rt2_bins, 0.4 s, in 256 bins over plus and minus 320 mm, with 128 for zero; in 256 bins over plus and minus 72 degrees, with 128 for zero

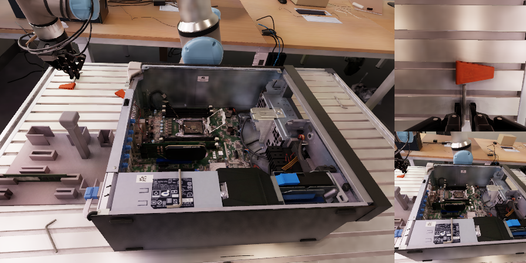R 44 -452 16, -22 1 -98, 1 -100 -1, 14. Camera 767 -94 484, -68 10 -73, 7 99 7

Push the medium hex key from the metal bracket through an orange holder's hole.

0 126 128 128 128 121 128 216
